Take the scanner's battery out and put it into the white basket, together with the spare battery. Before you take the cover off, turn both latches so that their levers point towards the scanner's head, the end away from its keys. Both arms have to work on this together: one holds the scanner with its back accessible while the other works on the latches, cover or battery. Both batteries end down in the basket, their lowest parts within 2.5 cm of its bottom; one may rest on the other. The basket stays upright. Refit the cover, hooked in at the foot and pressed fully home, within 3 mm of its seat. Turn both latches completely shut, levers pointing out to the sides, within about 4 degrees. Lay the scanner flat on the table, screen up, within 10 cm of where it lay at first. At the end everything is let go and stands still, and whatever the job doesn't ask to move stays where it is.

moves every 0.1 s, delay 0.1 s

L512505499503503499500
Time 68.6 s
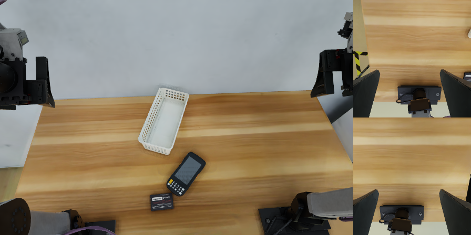C558 R604608337496587548600500509087 L419607320495588548599500511087

L525510498505506498500
L547515496511510497500
L562516494516512496500
L569518490518513494500
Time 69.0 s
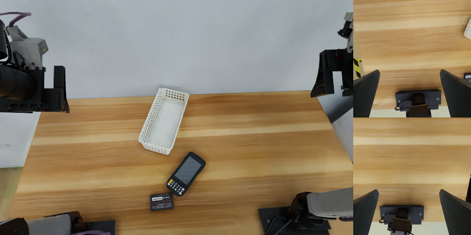C558 R604608337496587548600500509087 L428614320501585552600499500087

L568520489517511493500
L566524490515510493500
L564525491514509493500
L563526492514509493500
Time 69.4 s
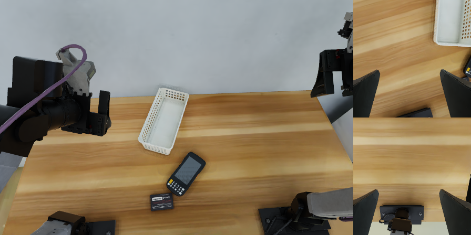C558 R604608337496587548600500509087 L454623318519572567597495477087

L562526492514508494500
L561526492514508494500
L559526494514507494500
L556526495514507495500
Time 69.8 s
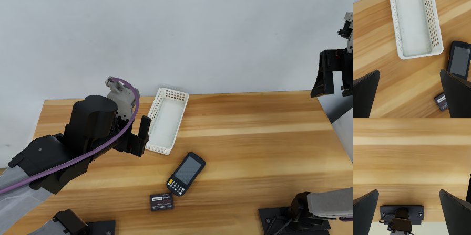C558 R604608337496587548600500509087 L479633316537558573591494458087

L556528496514507496500
L555537496511507498500
L553544496509506499500
L548550498507504501500
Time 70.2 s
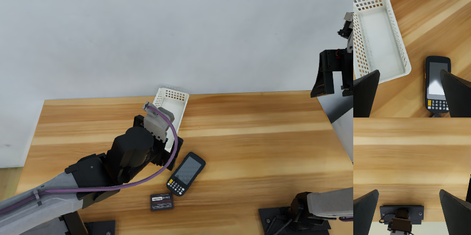C558 R604608337496587548600500509087 L501643314552541575584495445087

L545553498506503502500
L537549499505502503500
L531542499504501503500
L521528500504500502500
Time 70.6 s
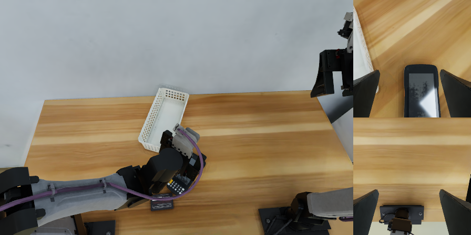C558 R604608337496587548600500509087 L518660314557537574580498440087

L515517500503500501500
L509504502503499500500
L506497502503499499500
L506492502503499498500
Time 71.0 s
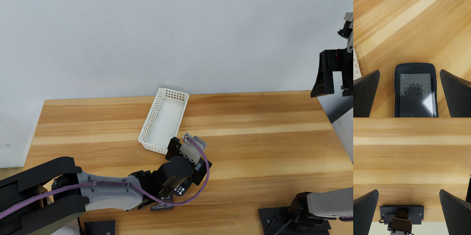C558 R604608337496587548600500509087 L522668313556538574580501439087

L506492502503500498500
L505493501
L505493501
L504495501
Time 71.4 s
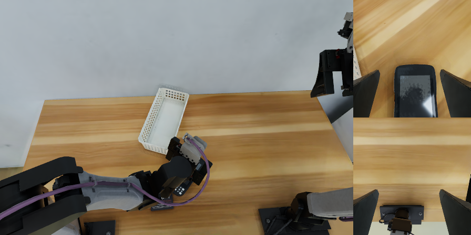C558 R604608337496587548600500509087 L522668313556536575580501440087

L504495501
L503496502
L503496502
L503496502
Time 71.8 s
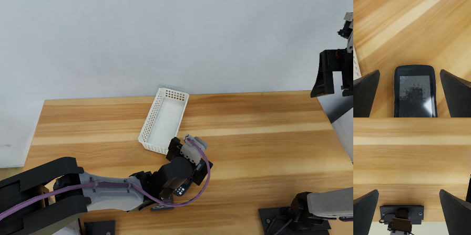C558 R604608337496587548600500509087 L522667313556536575580502440087

L503496501
L502497501
L501498500
hold
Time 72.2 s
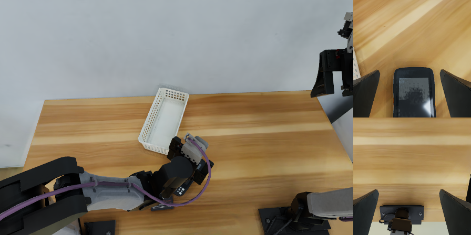C558 R604608337496587548600500509087 L523667314556535575580502440087

hold
L502507500
L504514499
L503523498500499500500
L501527497
L497521497
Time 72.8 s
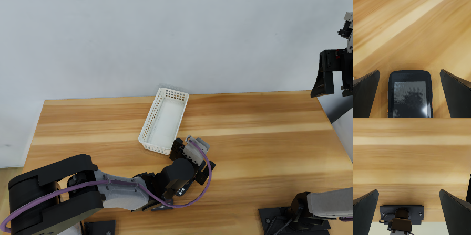C558 R604608337496587548600500509087 L526669314557532576580500439087

L494522497498499503500
L493520497
L493523497498500502500
L492520496498500503500
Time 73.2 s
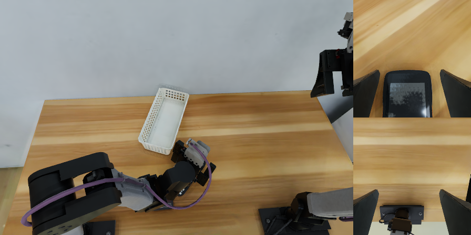C558 R604608337496587548600500509087 L527673315557531576580500440087

L490520495497500503500
L490519495498500503500
L490521495498500503500
L489524495497500504500
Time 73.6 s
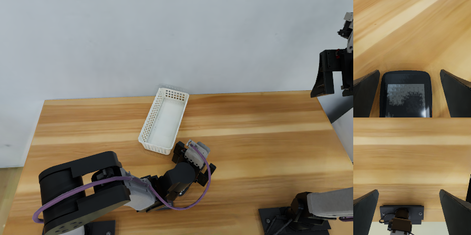C558 R604608337496587548600500509087 L527675315557530576580500440087

L488524494497500504500
L488520494497500504500
L488517494497500504500
L489514495497500504500
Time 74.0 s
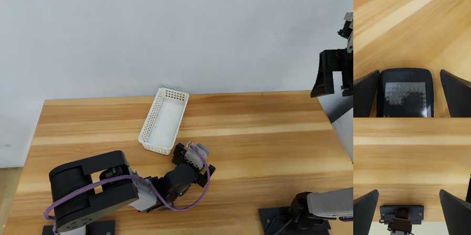C558 R604608337496587548600500509087 L527678315557530576580500440087

L489514494497500504500
L489514495497500503500
L491512495498500503500
L494508497
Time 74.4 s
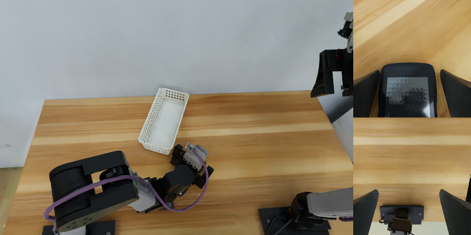C558 R604608337496587548600500509087 L525680314556533576580501440087

L498503499
hold
L500500499499500499460
L500500500500500499460
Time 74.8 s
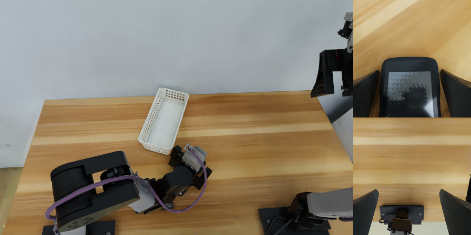C558 R604608337496587548600500509087 L524682313556534576580502440081

L500500500500500500460
L500500500500500500460
L500500500500500500460
hold
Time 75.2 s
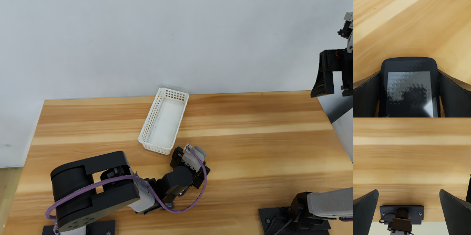C558 R604608337496587548600500509087 L524682313556534576580502440075

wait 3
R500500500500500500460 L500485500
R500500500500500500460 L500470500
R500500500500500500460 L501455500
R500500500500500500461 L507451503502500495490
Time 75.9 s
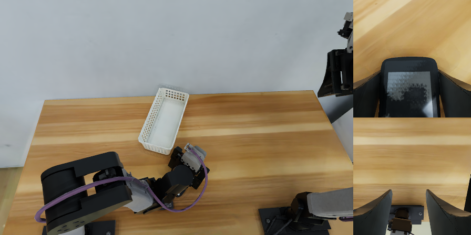C558 R604608337496587548600500509044 L522681312554540575580505440075

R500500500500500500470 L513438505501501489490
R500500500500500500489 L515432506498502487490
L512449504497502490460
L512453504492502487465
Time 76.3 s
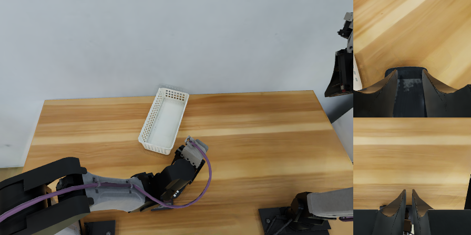C558 R604608337496587548600500509008 L522670311555541573580502439031

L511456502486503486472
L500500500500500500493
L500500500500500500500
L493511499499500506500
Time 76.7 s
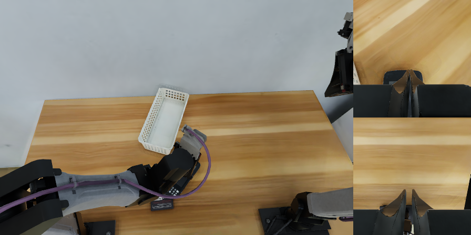C558 R604608337496587548600500509008 L522665312557544569579492440000

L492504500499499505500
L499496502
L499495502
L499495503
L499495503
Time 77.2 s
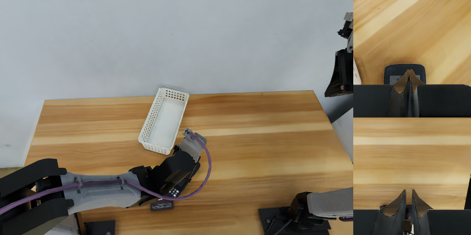C558 R604608337496587548600500509008 L521669311555548568580495440000

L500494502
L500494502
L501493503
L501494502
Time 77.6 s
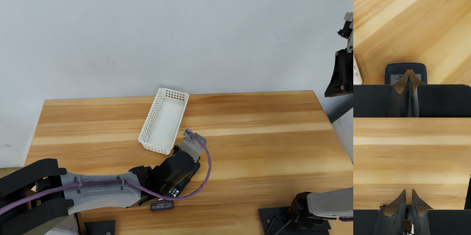C558 R604608337496587548600500509008 L520669310554549568580495440000

L501494502
L501494502504500498540
L501496502506500497540
L499499502507499497540
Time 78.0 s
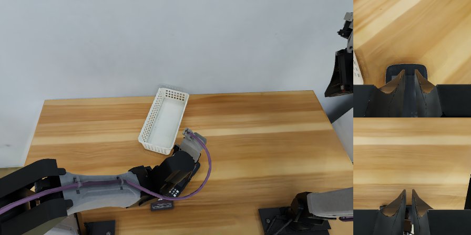C558 R604608337496587548600500509008 L521667311555546570580495440026

L493509499506499501540
L492514497505499502540
L493516496505499503522
L493519496505499503506
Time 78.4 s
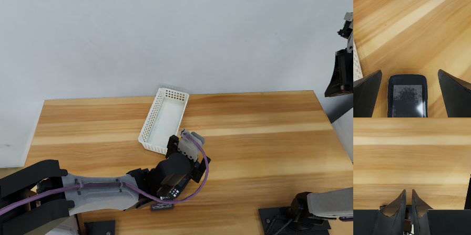C558 R604608337496587548600500509008 L521663313556536575581496441083

L492522496505499504500
L492523495503500506500
L493522495500500506500
L495519495499501505500
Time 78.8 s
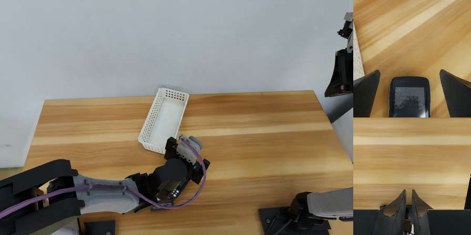C558 R604608337496587548600500509008 L521664314555530578582499442086

L496517495499501504500
L496518494498501504500
L496515495498501504500
L498507497
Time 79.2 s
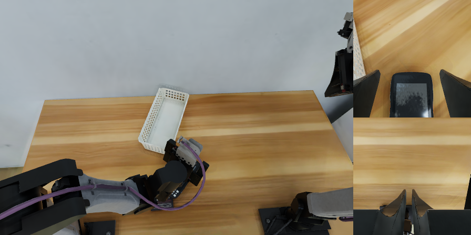C558 R604608337496587548600500509008 L520667313555532577581501442086

L500503499
L500502499
L500502499
hold
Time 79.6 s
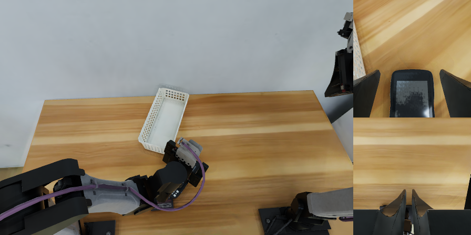C558 R604608337496587548600500509008 L519668312555533577581502442086

hold
L501507498
L501514497
L500519497498501500500
L499520498
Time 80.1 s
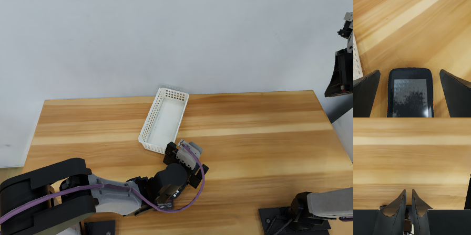C558 R604608337496587548600500509008 L520671312555533577581502441086

L500511499
L501510499
L502508500
L502510500
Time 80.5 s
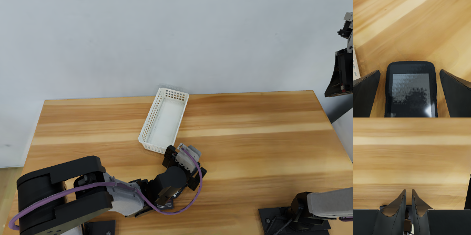C558 R604608337496587548600500509008 L519676311555534576581502441086

L501508499
L502506499
L502505500
L502507500
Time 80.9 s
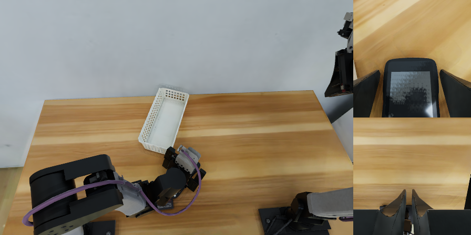C558 R604608337496587548600500509008 L519679311555534576581503441086

L502508499
L502507499
L502503500
L502501500
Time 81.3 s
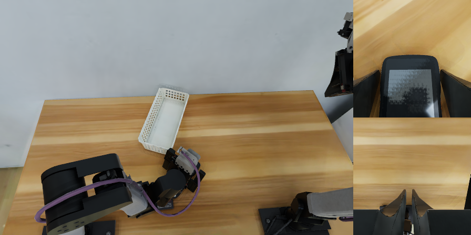C558 R604608337496587548600500509008 L519682311555535576581503441086

L502499500
L502499499
hold
hold
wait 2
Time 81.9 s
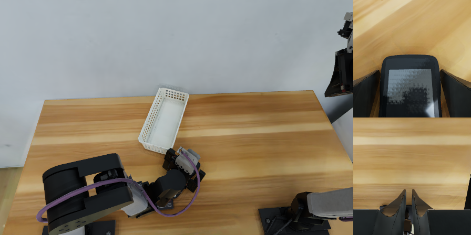C558 R604608337496587548600500509008 L519682311555534576581502441086

hold
hold
hold
L500500500500500500460
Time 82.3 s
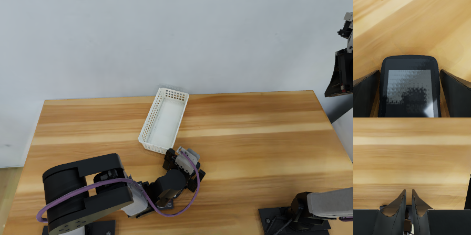C558 R604608337496587548600500509008 L519682311555534576581501441086

L500500501500500500460
L500500501500500501460
L500500501500500501460
L500500501500500500460
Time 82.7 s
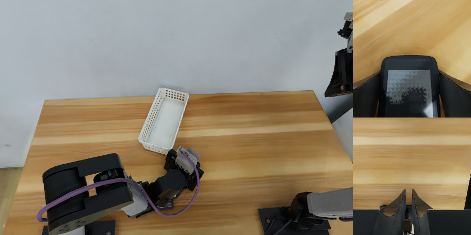C558 R604608337496587548600500509008 L519682311555534576581501441075

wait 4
L500494500
L500488500
L501476500
L502464501
L505449503501500496490
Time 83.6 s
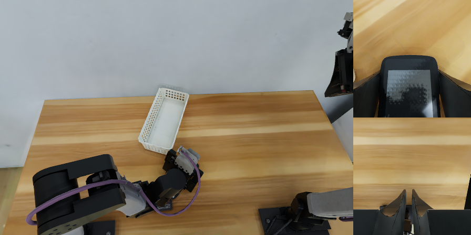C558 R604608337496587548600500509008 L517682310554539575580503440075

L510435506502499492490
L517431509504499488490
L520431510498500482490
L516438507490501482490
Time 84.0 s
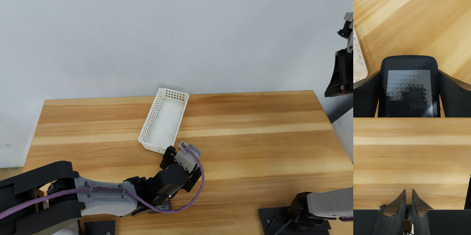C558 R604608337496587548600500509008 L516673308553545572579504439075

L513441505484501480490
L518437503482501477490
L520436500481501476490
L519438497480501476490
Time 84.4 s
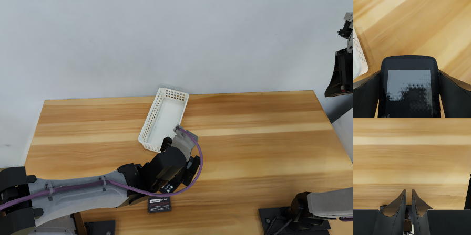C558 R604608337496587548600500509008 L515666308556556562579487441075

L517441496480500477490
L516442495479499478490
R489501496502492497500 L515443494479499478490
R478502491504485495500 L514443493479498479490
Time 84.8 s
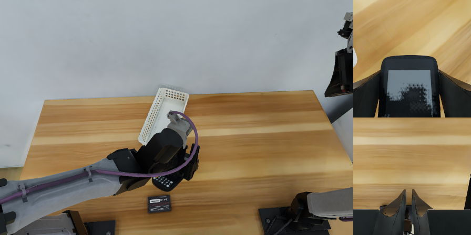C558 R604608337496588548600500509008 L515659305560565547579464450075

R471501487506479493500 L513444492479498479490
R471498484508477492500 L513445492479498480490
R472497485509477491500 L511447492479497481490
R472499485508477490500 L510448491479497482490
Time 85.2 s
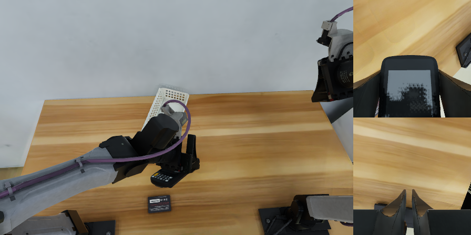C558 R593610333489586550595495530008 L515653302564570532577445467075

R472501486508477490500 L510451490479496482490
R473501487508477490500 L509453490479496483490
R474501487508477490500 L508455490478496484490
R475500487508478490500 L507456490477496484490
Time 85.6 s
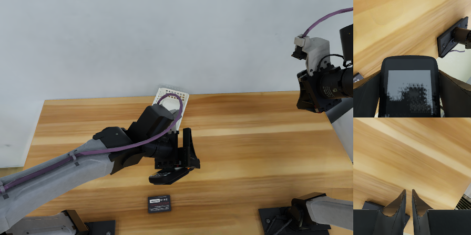C558 R582611328481583553583484554008 L514648298568571518573433487075

R475500488509478490500 L507458490477496485490
R475500488509478490500 L506461490476496486490
R475501488509478490500 L506463490476496486490
R475501489509478491500 L505465491475496487490
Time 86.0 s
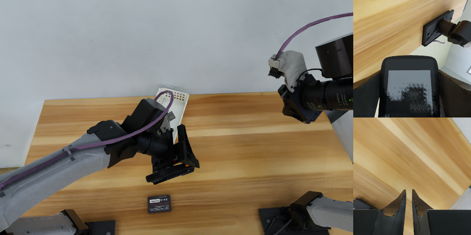C558 R571612323474581552564474572008 L513644294572569505568428510075

R474500489509478491500 L504467491474496488490
R474500489509478491500 L504469491474496489490
R474500489509478491500 L503470492474496488490
R474500489509478491500 L502471491473496489490
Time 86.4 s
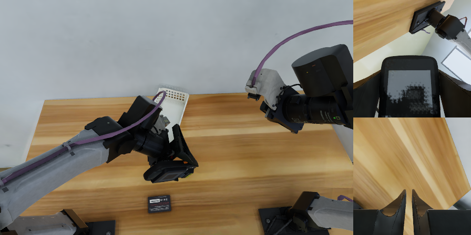C558 R561613318467580550540464584008 L513641292576564493563429533075

R474501490509478491500 L500475491472496490490
R473502491509478491500 L499479489471497491490
R472504491509478490500 L497483489470497491490
R471504490509477490500 L496486489469497492490
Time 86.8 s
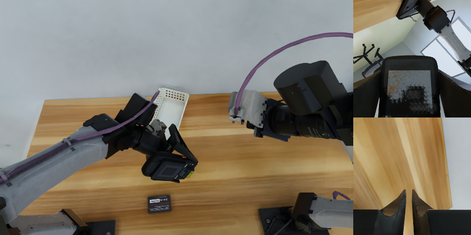C558 R551613313460579547515455588008 L512638291581556483556436553075

R470504490509477490500 L496487490468498492490
R470504491509477490500 L496486492469498492490
R470504491509477491500 L495486494469498491490
R470503490509476491500 L495486495469498491490
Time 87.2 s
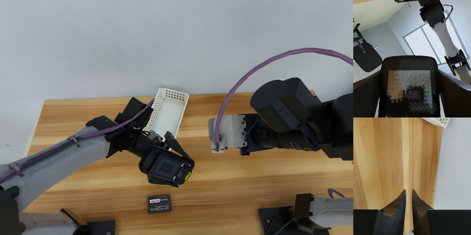C558 R540615309456579542489449585008 L511639289583548472551453572075

R470501489509476491500 L495485497470498490490
R468501489509475491500 L495485498470498490490
R466498489509475493500 L494486500469499491490
R464494489509475495500 L493487501468499491490
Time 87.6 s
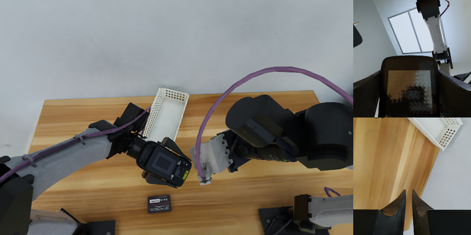C558 R531619304455582536462446576008 L509640289587536465545473585075

R463491488509474496500 L493488503469499490490
R463490487508474496500 L492487504468499490490
R463492486508473496500 L493485502475501492490
R464493486507474496500 L495484500482502494490
